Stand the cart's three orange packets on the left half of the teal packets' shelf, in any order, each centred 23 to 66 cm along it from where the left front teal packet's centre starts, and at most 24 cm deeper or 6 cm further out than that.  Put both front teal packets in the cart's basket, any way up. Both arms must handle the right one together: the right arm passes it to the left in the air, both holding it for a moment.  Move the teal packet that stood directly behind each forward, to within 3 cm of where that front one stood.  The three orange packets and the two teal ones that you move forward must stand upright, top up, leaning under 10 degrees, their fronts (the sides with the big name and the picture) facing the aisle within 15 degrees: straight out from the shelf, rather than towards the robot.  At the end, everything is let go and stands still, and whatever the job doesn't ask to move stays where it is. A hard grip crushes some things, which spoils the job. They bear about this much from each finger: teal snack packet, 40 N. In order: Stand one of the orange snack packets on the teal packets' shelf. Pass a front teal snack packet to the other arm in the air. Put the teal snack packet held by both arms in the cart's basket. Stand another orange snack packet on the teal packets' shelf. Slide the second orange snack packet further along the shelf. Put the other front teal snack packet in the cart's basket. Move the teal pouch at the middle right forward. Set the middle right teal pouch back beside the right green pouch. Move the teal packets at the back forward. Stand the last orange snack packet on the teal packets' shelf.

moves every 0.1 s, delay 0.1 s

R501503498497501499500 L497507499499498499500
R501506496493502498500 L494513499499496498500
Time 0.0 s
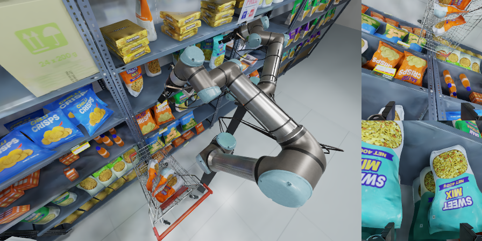C554 R573635542429555544447499415087 L476633386459587527449502414088

R503511491486505496500 L489527498497492495500
R505515488480507495500 L484539496496488493500
R508520483473512491500 L478556494495483491500
R511524480468516488500 L473570492493479489500
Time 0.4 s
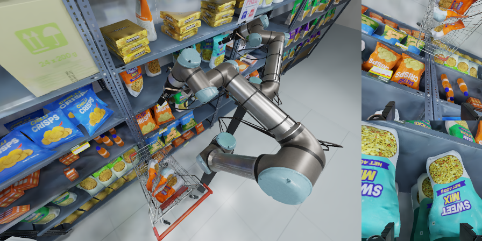C554 R573637540432561540444492418087 L474638385460589523454502411088

R514526478466522485500 L468586490492475487500
R516526478466526482500 L465597488491472486500
R517524480470529480500 L464605485490470486500
R517522481473532478500 L465609483489469486500
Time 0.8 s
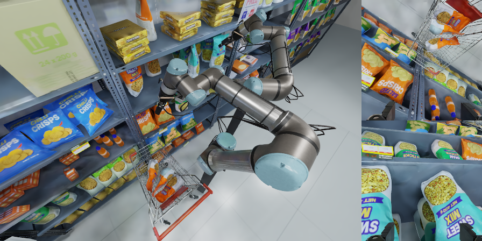C554 R576644535445578530430477432087 L466657383467594510472500404088

R517518484479534477500 L466612481489468487500
R516515487484536476500 L468613480488468488500
R515511490491537475500 L469614479488468489500
R514509492497537475500 L471614478488468490500
